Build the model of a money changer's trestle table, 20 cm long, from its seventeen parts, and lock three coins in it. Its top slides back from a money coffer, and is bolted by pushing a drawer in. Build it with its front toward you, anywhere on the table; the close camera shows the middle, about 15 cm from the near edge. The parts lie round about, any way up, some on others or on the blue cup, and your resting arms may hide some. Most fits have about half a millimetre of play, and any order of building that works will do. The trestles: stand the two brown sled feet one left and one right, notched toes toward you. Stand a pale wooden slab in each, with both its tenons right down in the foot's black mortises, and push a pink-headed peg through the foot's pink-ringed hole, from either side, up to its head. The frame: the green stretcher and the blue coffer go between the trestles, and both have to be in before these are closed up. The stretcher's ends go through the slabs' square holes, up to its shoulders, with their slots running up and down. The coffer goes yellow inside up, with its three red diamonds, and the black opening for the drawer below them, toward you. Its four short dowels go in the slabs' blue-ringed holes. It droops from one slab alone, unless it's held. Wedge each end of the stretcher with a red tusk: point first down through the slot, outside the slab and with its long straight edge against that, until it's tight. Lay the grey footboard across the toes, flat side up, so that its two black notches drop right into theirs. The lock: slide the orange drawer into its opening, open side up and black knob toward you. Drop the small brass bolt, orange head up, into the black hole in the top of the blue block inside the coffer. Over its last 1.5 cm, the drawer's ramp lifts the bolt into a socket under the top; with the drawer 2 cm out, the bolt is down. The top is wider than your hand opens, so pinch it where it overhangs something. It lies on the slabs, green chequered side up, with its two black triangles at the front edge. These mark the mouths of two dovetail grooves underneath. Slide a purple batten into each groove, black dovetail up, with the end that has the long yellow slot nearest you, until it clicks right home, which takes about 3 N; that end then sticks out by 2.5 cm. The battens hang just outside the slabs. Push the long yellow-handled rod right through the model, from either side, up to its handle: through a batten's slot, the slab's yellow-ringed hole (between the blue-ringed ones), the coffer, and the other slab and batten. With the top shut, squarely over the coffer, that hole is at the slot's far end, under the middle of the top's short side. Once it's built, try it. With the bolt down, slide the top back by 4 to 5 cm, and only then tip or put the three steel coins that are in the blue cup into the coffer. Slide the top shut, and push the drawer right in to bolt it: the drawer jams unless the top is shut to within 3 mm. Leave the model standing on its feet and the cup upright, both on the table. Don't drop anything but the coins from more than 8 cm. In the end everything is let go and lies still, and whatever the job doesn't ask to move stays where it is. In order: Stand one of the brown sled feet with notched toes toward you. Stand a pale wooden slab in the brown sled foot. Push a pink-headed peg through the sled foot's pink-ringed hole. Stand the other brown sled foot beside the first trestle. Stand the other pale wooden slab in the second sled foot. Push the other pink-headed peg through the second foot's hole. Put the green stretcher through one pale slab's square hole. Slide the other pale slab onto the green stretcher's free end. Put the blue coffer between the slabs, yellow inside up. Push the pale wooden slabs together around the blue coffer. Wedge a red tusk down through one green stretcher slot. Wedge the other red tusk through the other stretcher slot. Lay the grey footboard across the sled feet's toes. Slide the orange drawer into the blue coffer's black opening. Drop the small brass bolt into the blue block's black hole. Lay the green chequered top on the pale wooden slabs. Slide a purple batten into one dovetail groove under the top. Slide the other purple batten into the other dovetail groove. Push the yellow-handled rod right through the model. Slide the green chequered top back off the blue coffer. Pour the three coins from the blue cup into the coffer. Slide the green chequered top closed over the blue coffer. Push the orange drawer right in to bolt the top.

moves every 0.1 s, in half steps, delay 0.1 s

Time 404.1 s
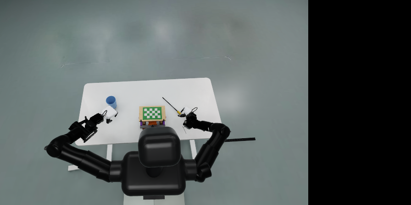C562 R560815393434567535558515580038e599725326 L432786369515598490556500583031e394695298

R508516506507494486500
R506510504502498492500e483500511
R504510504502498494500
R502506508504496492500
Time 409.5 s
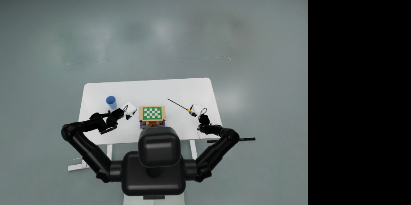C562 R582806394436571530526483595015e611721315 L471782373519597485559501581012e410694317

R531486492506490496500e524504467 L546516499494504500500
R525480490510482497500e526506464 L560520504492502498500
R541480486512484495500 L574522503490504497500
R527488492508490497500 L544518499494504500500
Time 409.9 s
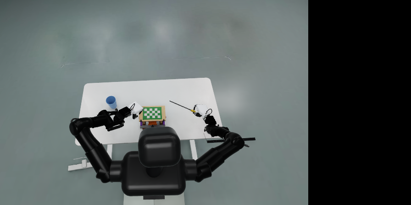C562 R587802392435570527515477596015e615721309 L482784374521596480560504580012e417696324

R517486489510484497500 L542518501494504500500e525522524
R511480487514476495500 L548518503492502498500
R515486489510484495500 L538520498494502498500
R503488488512480495500e513514477 L516514495
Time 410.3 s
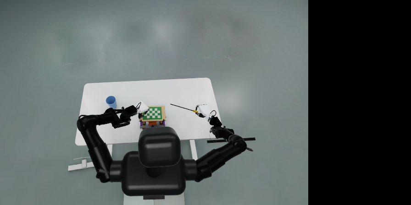C562 R590799390433570525502469595015e617721305 L490787375521595476562506578012e422699328

R491484483516472493500e514518475 L506504498
R493490482514476493500
R487494485512480495500
R485494491510484497500
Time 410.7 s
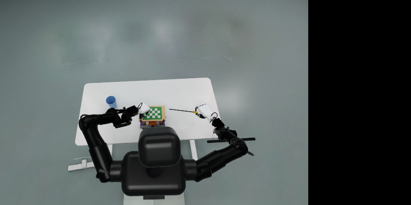C562 R587796387432571520483459590015e619724303 L491787375521595476562506578012e423700329

R486496493506488498500
R486496495506490498500e505516488
R486496495506490498500e507518484
R494500494504494498500
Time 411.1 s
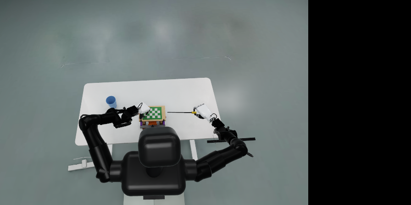C562 R584795386432571518475455586015e619725302 L491787375521595476562506578012e423700329

R494500494504492498500
R490498495504492498500
R494500498
R496500500e502508492
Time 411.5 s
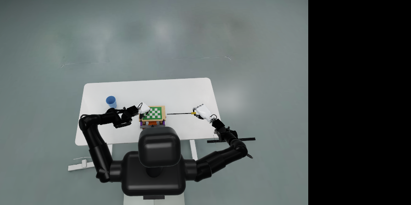C562 R583795385432572516471454584015e620727301 L491787375521595476562506578012e423700329

Re502508492
hold
hold
hold
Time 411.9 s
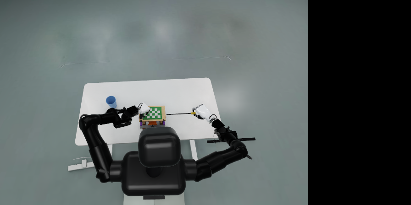C562 R583795385432571516471453584015e620727300 L491787375521595476562506578012e423700329

hold
L500506500
L500510500
L498514498
L496516498
L496512498
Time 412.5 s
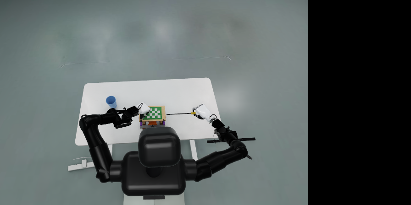C562 R583795385432572516471453584015e620727300 L491789375522595476562505578012e423701329

L496510500
L496510500
L496508502
L494510502
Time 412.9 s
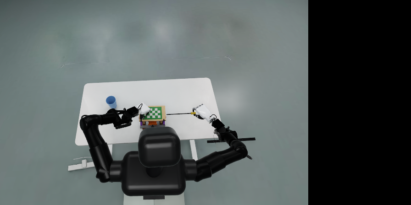C562 R583795385432572516471453584015e620727300 L491790375522595477563505578012e423702330

L492512500
L490516495
L490518493
L489520491
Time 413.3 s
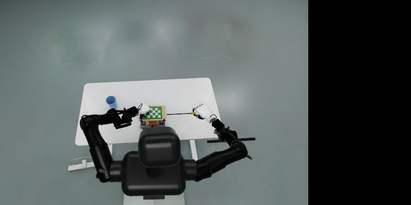C562 R583795385432572516471453584015e620727300 L492790375523595477563503578012e423702330

L487520491496500506500
L487518491496500506500
L487518491496500506500
L487518491496500506500
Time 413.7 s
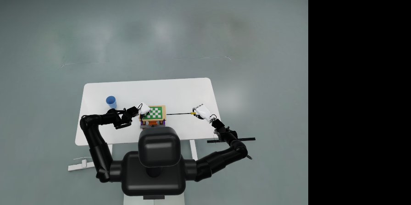C562 R583795385432572516471453584015e620727300 L492790375523595477563503578012e423702330

L487518491496500506500
L487518491496500506500
L487518491496500506500
L487518491496500506500
L487518491496500506500
L487518491496498506500
L487518491496498506500
L487518491496500506500
L487518491496500506500
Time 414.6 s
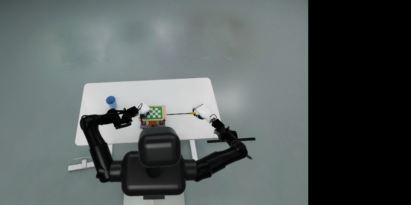C562 R583795385432572516471453584015e620727300 L492790375523594477563503578012e423702330

R494500500 L487518491496500506500
R488500499500502502500 L487518491498500506500
R488500499 L487518491498500506500
R488500497 L487518491496500506500
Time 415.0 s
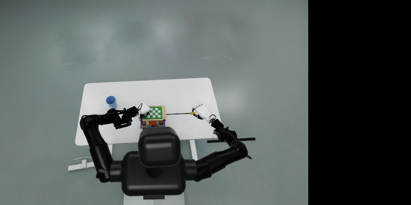C562 R582795385432571517472453584015e620728300 L492790375523595477563503578012e423702330

R486500497500502500500e505510486 L487518491496500506500
R488498499e505514482 L487518491496500506500
R496500498 L487518491496500506500
L487518491496500506500
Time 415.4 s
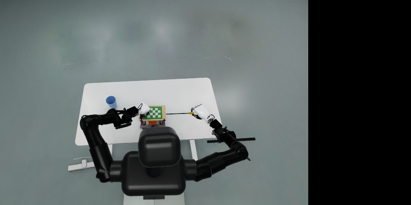C562 R580795385432571518473453584015e621729298 L492790375523595477563503578012e423702330

L487518491496500506500
L487518491496500506500
L487518491496500506500
L487518491496500506500
L487518491496498506500
L487518491496498506500
L487518491
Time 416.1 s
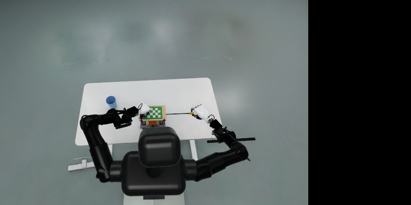C562 R580795385432571517473453584015e621729298 L492790376523594477563504578012e424702330

L487518491
L487518491
L487518491
L487518491
L487518491
R498502500 L487518491
L487518491
R496500500 L487518491
R496500500e503512488 L487518491
R496500500e503514486 L487518491
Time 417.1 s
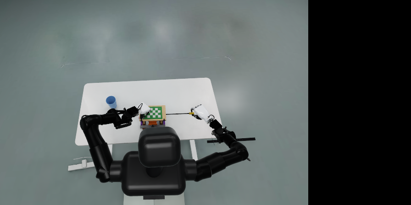C562 R579795385432571518473453584015e621729297 L492790376523594477563504578012e424702330

R496502498 L487518491
R494502498 L487518491
R496500500 L487518491
R496502502 L487518491
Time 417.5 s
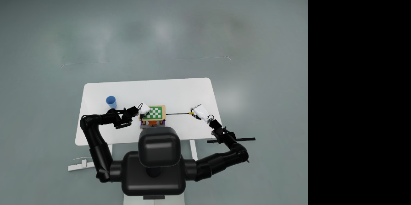C562 R579795384432571518473453584015e621731296 L492790376523594477563504578012e424702330

R496502500 L487518491
R496500500e503514490 L487518491
R494500500e503516488 L487518491
R494504498 L487518491
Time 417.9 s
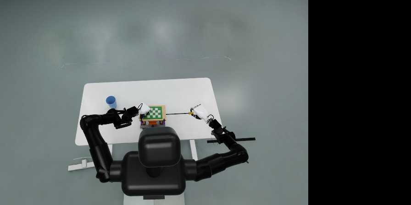C562 R578795385432571518473453584015e621732295 L492790376523594477563504578012e424702330

R490504497 L487518491
R490500499 L487518491
R488500499 L487518491
R488502499 L487518491
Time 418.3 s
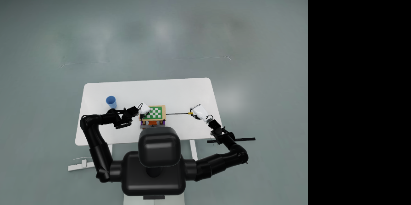C562 R577795385432571518473453584015e621733294 L492790376523594477563504578012e424702330

R488502499e500514492 L487518491
R488502499e500516492 L487518491
R488504497 L487518491
R488502499 L487518491
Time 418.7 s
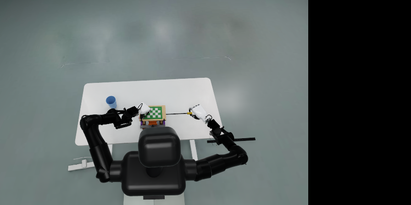C562 R575795385432571518473453584015e621735294 L492790376523594477563504578012e424702330

R488502499 L487518491
R488502499 L487518491
R490502497 L487518491
R490502497 L487518491
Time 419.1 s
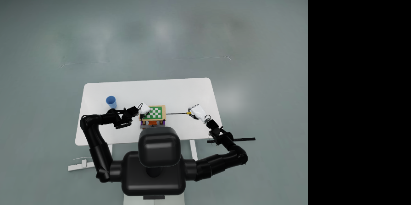C562 R574795385432571518474453584015e621735294 L492790376523594477563504578012e424702330

R492502498e500512494 L487518491
R494502498e500512494 L487518491
R494504496 L487518491
R494502498 L487518491
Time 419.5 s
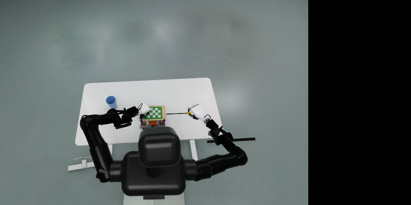C562 R574795385432571518474453584015e621736293 L492790376523594477563504578012e424702330

R494502498 L487518491
R494502498 L487518491
R496502498 L487518491
R496502498 L487518491
R496502498 L487518491
R496502498 L487518491
R496502498 L487518491
R496502498 L487518491
L487518491
L487518491
R490500497 L487518491
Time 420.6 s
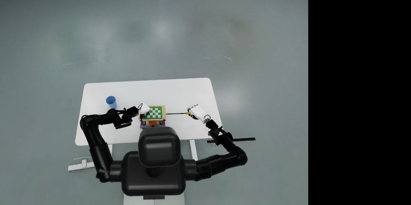C562 R573795385432571518473453584015e621736293 L492790376523595477563504578012e424702330

R480500499 L487518491
R470502498 L487518491
R464500500 L489518491
R462500500 L489518491
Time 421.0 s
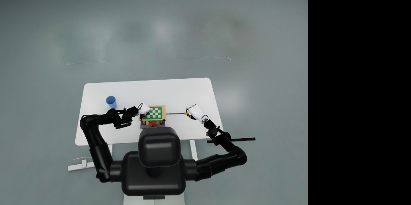C562 R568795384432571518473453584015e621737294 L492790376523595477563504578012e424702330

R464498500 L487518491
R476498501 L487518491
R480498501e498514498 L487518491
R480498501e496514498 L487518491
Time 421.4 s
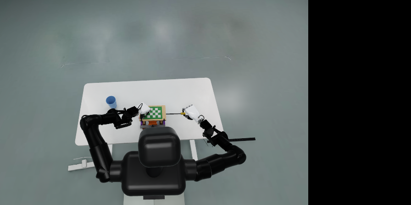C562 R562795384432571517472453584015e620738295 L492790376523595477562504578012e424702330

R482500499 L487518491
R486500499 L487518491
R492500500 L487518491
R490500501 L487518491
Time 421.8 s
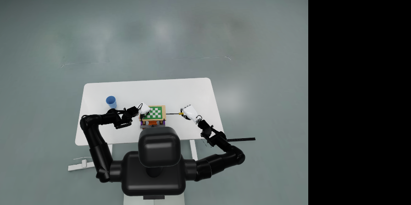C562 R559795384432571517473453584015e620740295 L492790376523595477562504578012e424702330

R486500501 L487518491
R486498501 L487518491
R492498500 L487518491
L487518491
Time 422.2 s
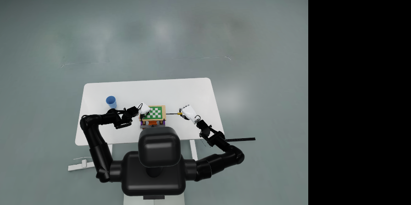C562 R557795384432571517473453584015e619741295 L492790376523595477562504578012e424702330

L487518491
L487518491
L487518491
L487518491
L487518491
L487518491
L487518491
L487518491
L487518491
L487518491
L487518491
L487518491
R490500501 L487518491
R480500501 L487518491
R470500500 L487518491
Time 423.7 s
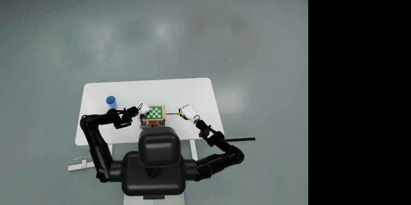C562 R555795384432571517473453584015e619741296 L492790376523595477562504578012e424702330

R464500500 L487518491
R460500500 L487518491
R460500498 L487518491
R476500499 L487518491
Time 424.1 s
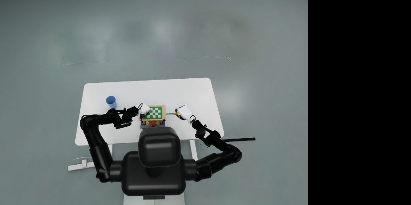C562 R547795384432571518473453584015e617743298 L492790376523595477562504578012e424702330

R478500499 L487518491
R474500498 L487518491
R478500499 L487518491
R482500499 L487518491
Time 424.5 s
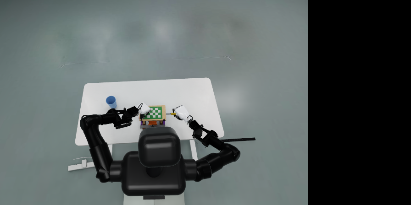C562 R544795384432571518473453584015e616745300 L492790376523595477562504578012e424702330

R484500499 L487518491
R488500499 L487518491
R486500499 L487518491
R484500499 L487518491
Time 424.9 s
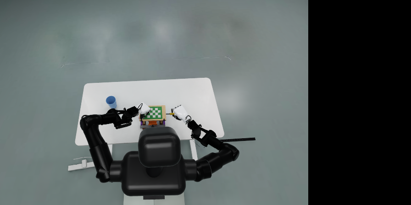C562 R541795383432571518473453584015e615746300 L492790376523595477562504578012e424702330

R488500499 L487518491
R490500499 L487518491
R488500499 L487518491
R490500499 L487518491
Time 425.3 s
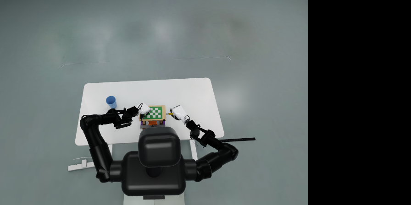C562 R539795383432571518473453584015e615747301 L492790376523595477562504578012e424702330

R494500500 L487518491
L487518491
L487518491
L487518491
L487518491
L487518491
L487518491
L487518491
L487518491
L487518491
L487518491
L487518491
R494500500 L487518491
R486500499 L487518491
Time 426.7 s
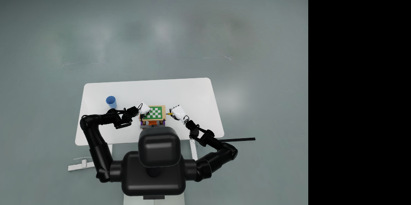C562 R538795383432571518473453584015e614747302 L492790376523595477562504578012e424702330

R480500499 L487518491
R478500499 L487518491
R486500499 L487518489
R488500499 L487518491
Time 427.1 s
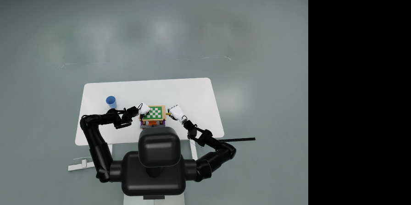C562 R534795383432571518473453584015e613749303 L492790376523595477562504578012e424702330

R486500499 L487518491
R490500499 L489518491
R490500499 L489518491
R488500499 L487518491
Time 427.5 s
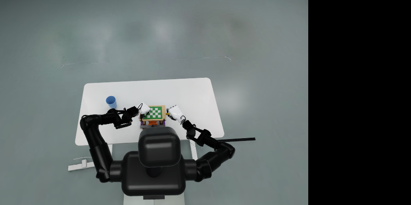C562 R532795383432571518473453584015e612749304 L492790376523595477562504578012e424702330

R492500500 L487518489
R494500500 L487518489
R492500500 L487518491
R492500500 L489518491
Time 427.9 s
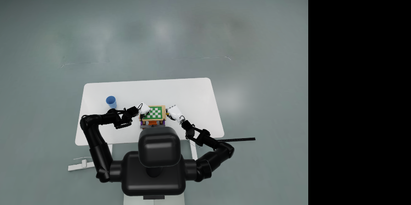C562 R531795383432571518473453584015e611750304 L492790376523595477562504578012e424702330

R494500498 L489518489
R494500498 L489518489
R494500498 L489518489
R494500498 L489518489
R494500498 L489518489
R494500498 L489518489
R494500498 L489518489
R494500498 L489518489
R494500498 L489518489
R494500498 L489518489
R494500498 L489518489
R494500498 L489518489
R498500498 L489518489
R500500500 L489518489
R500500500500500502523 L489518489
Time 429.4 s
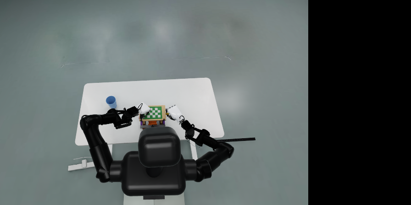C562 R531795384432571518473453584015e611750305 L492790376523595477562504578012e424702330

R500500500500500500523 L489518489
R500500500500500500510 L489518489
R500498500500500500505 L489518489
L489518489
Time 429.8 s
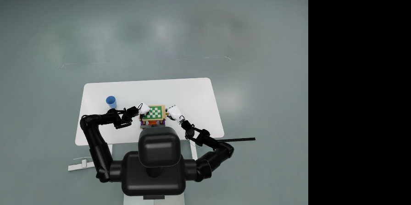C562 R531796383432571518473454584025e611750304 L492790376523595477562504578012e424702330

L489518489
L489518489
L489518489
L489518489
L489518489
L489518489
L489518489
L489518489
L489518489
L489518489
L489518489
L489518489
L489518489
L489518489
R512498503 L491516491
R524496505 L492512494
R539498510 L494508496
R547502513 L494504496
